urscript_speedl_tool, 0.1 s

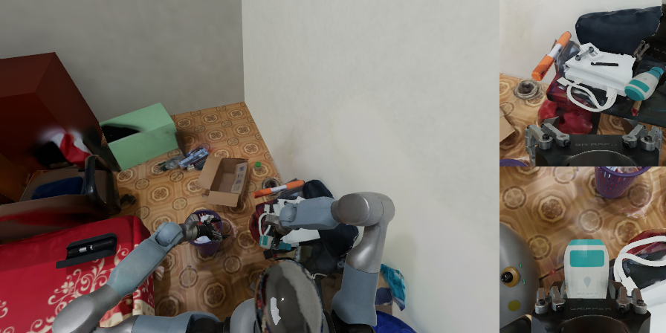R 101 1148 476, -19 98 3, 20 1 98, 64. L -129 1052 513, 64 65 41, 54 0 -84, 90. Camera 1722, -1 76 65, 100 1 0

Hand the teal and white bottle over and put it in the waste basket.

speedl(in_tool([0.206, 0.138, 0.014, 0.29, 0.00, -1.05]), a=5) # right
rq_move(141) # right
speedl(in_tool([0.050, 0.031, 0.109, -0.45, -0.42, 0.42]), a=5) # left
rq_move(33) # left
